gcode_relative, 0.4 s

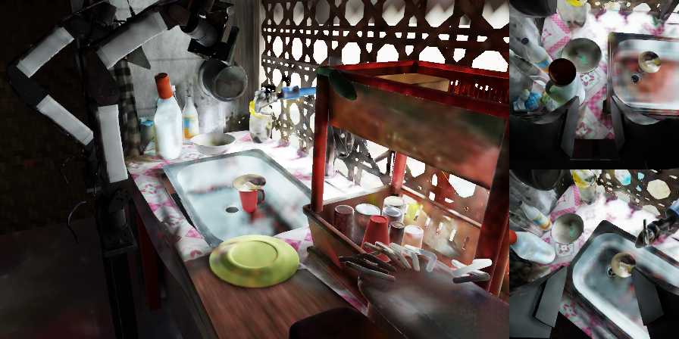R 375 -73 420, 72 58 -39, 55 -81 -19, 86. L 220 217 382, 91 0 -41, 1 -100 0, 41. Camera -86 -1213 550, 42 83 -37, 89 -45 0

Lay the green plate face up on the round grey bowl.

T1 G91 G1 X-0.6 Y-0.6 Z-0.1 A0.1 B0.1 C-0.1 S86.7
T2 G91 G1 X5.7 Y-48.9 Z-16.4 A-3.8 B2.4 C-3.0 S23.8
